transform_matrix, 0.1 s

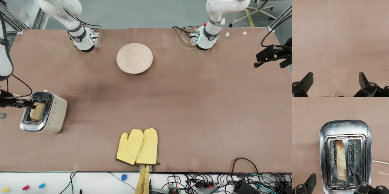R 640 -628 268, 0 0 -100, -4 -100 0, 70. L 547 483 503, -4 4 -100, -4 -100 -3, 85. Camera 826 28 938, -33 -2 -94, 0 100 -2
right matrix: 0.999 -0.038 -0.002 0.640 -0.038 -0.999 0.000 -0.628 -0.002 0.000 -1.000 0.268; gripper: 0.070
left matrix: 0.998 -0.041 -0.038 0.547 -0.040 -0.999 0.035 0.483 -0.040 -0.033 -0.999 0.503; gripper: 0.085

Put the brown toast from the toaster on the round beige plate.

right matrix: 0.999 -0.038 -0.002 0.640 -0.038 -0.999 0.005 -0.627 -0.002 -0.004 -1.000 0.265
